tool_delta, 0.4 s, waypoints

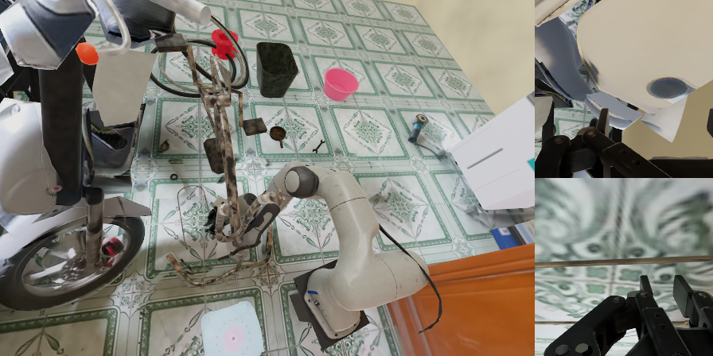R -76 1203 366, -54 83 -13, 25 1 -97, 27. L -786 389 -22, -16 89 43, -94 0 -35, 87. Camera 1218, 16 86 49, 98 -19 0

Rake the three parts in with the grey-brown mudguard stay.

R536484479506507511499
